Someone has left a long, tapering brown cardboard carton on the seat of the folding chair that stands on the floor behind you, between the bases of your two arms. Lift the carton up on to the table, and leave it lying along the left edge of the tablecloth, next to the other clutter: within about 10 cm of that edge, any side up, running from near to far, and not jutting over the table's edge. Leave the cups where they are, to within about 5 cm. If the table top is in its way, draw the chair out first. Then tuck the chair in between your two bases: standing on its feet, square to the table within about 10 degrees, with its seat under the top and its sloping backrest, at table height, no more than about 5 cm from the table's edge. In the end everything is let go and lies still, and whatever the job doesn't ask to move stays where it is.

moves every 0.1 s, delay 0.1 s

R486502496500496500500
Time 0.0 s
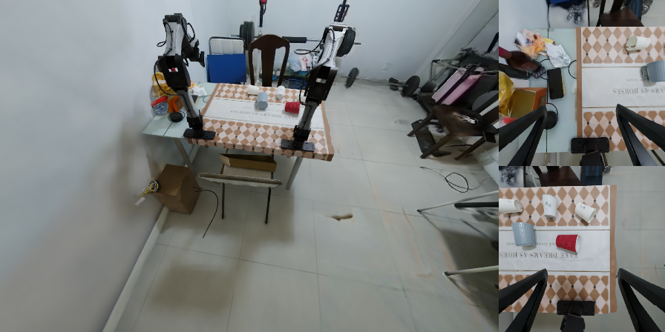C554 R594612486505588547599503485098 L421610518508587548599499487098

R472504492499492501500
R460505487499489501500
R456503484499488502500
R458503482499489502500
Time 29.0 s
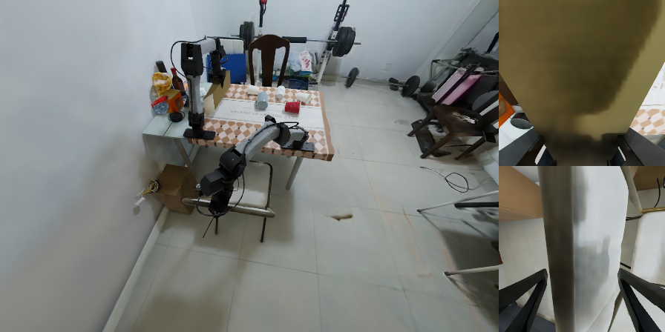C554 R469669316470592473515532594099 L446651531498600496599502483047

L467488528505500498490
L466491527504500499490
L468493525504500499490
L477502519505501499490
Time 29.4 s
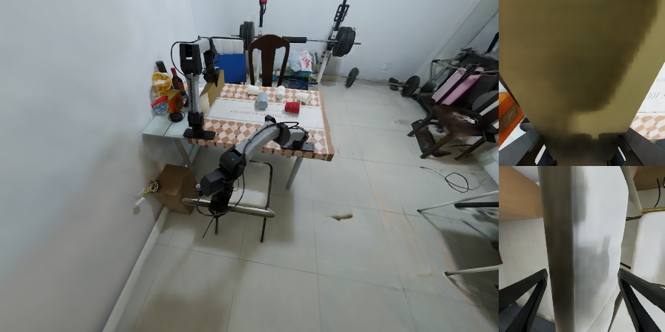C554 R469669316470592473515532594099 L435654539499600495599501487047

L486507513505502499490
L493510510506502499490
L496510509506502500490
L497504509506502499490
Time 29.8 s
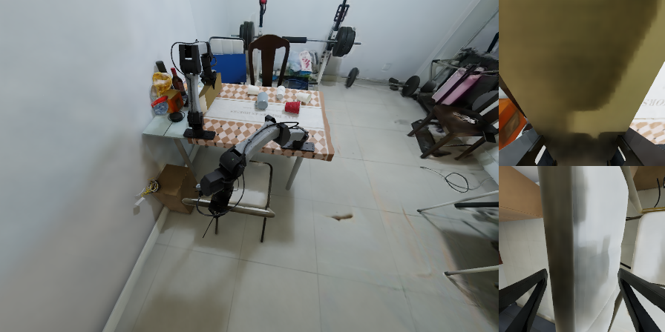C554 R469669316470592473515532594099 L430661541499600494599501487047

L497500510507501499490
L497498510507501499490
L497497508506500500490
L498496507506500500490
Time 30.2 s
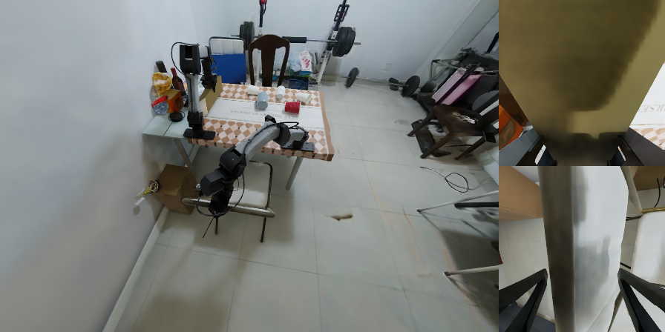C554 R469669316470592473515532594099 L430666542499600495599500486047

L498496506505500500490
L498498504504500500490
L498498502
L498499502
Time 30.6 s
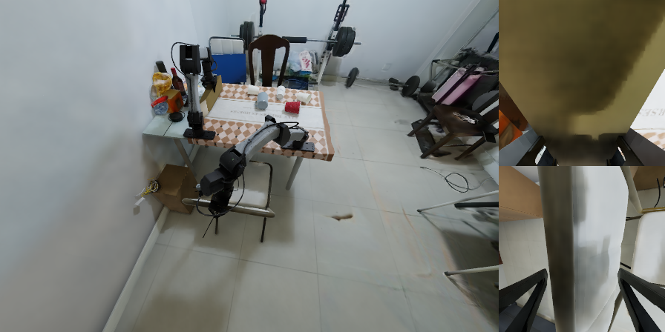C554 R469669316470592473515532594099 L430667543499600497599500486047

L498499502
L498499502
L498499502
L498499501
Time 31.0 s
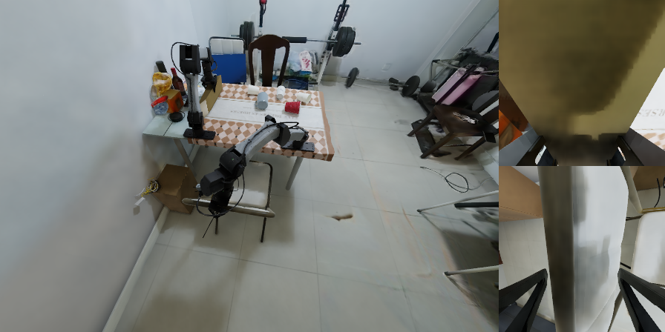C554 R469669316470592473515532594099 L430667543499600498599501486047

L498499501
L498499501
L498499502
L498499501
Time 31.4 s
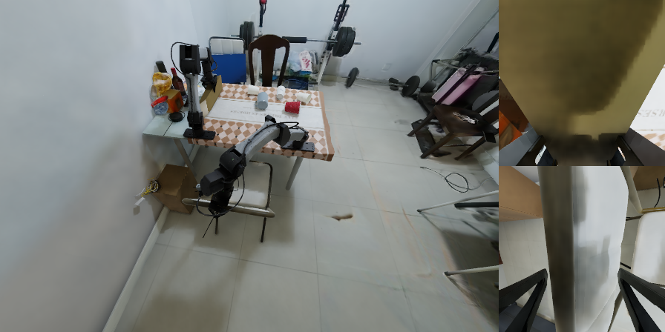C554 R469669316470592473515532594099 L430667543499600498599501486047

L498499501501500500540
L498499501501501500540
L498499501501500500540
L499496502501500500514
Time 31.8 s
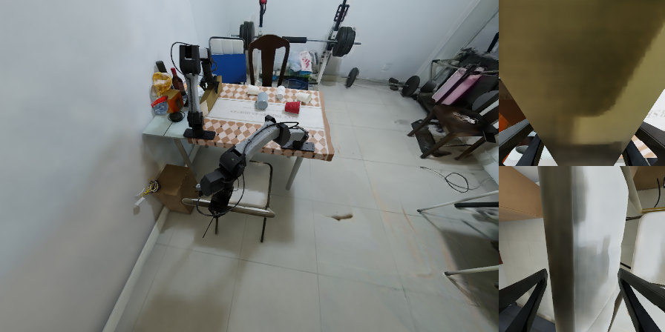C554 R469669316470592473515532594099 L429668543499600498599501486086

L500496502501500500509
L500496502
L500496501
L500496502
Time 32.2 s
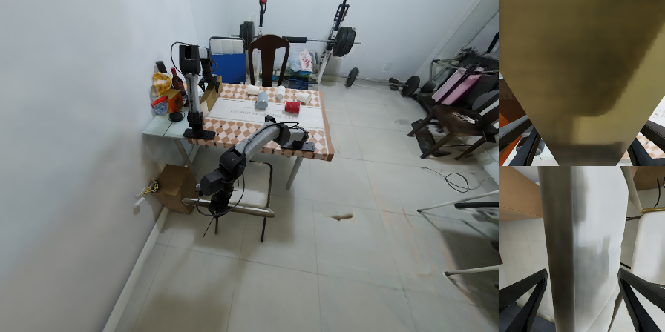C554 R469669316470592473515532594099 L429668543499600499599501486097

L500496502
R500502504502500500500 L500496502
R501503509504501499500 L500497501
R503504518506501499500 L500485499
R504505525508501499500 L500473499
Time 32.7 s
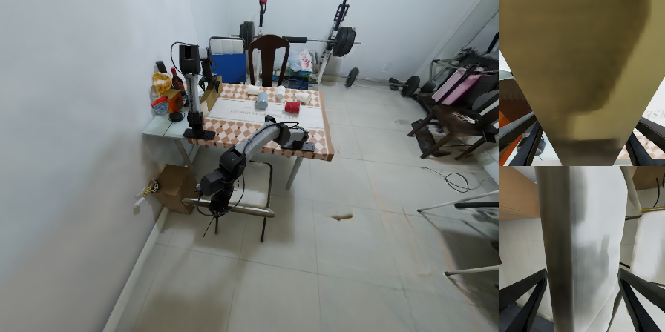C554 R470669317471592474515531594099 L429667544499600499599501486097

R505502536508501500500 L500461499
R501495542506501502500 L499457496
R498490547505500504500 L499458490500500500500
R500490560507502502500 L499459486501500500500
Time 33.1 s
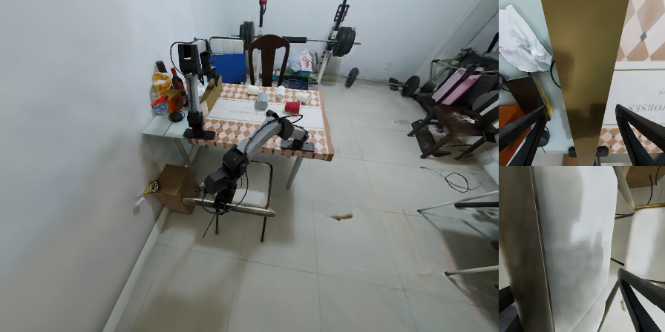C554 R474672322472593477514528595099 L430655546500600504599501486097

R498490568509502501500 L498459483504500499500
R496491571510503501500 L498456485508500498500
R496492571510503501500 L498455485512500498500
R499493569510502502500 L499455487514500497500
